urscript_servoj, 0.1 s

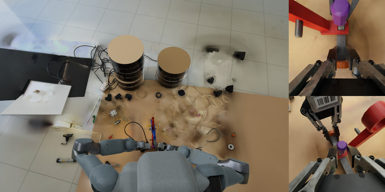R joints -59 41 -39 95 18 -6 -6, 224 -33 70, 27 66 -71, 93 -38 0, 21. L joints 24 -52 78 -87 -27 16 9, 222 13 17, 0 -51 -86, -100 0 0, 18. Camera 66 52 1517, 40 -2 -92, -5 -100 0
servoj([-1.0351, 0.7216, -0.6738, 1.6641, 0.3120, -0.1054, -0.1091]) # right
rq_move(201) # right
servoj([0.4192, -0.9056, 1.3541, -1.5172, -0.4663, 0.2753, 0.1552]) # left
rq_move(210) # left

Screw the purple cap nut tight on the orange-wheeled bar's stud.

servoj([-1.0378, 0.7244, -0.6756, 1.6581, 0.3101, -0.0983, -0.1082]) # right
rq_move(255) # right
rq_move(255) # left
